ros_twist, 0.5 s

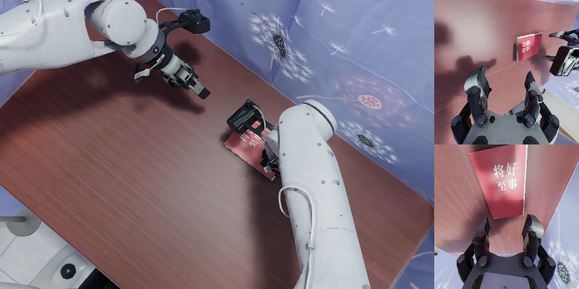R 520 -91 66, 2 4 -100, 99 -17 1, 74. L 526 140 119, 12 -55 -82, -13 -83 54, 74. Camera 311 -64 956, 16 10 -98, 58 -81 1

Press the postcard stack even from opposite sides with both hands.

right_twist: {linear: {x: -0.001, y: -0.027, z: -0.001}, angular: {x: 0.26, y: -0.01, z: -0.65}}
right_gripper: {position: 0.017}
left_twist: {linear: {x: -0.001, y: -0.055, z: -0.034}, angular: {x: -0.01, y: 0.00, z: 0.00}}
left_gripper: {position: 0.017}
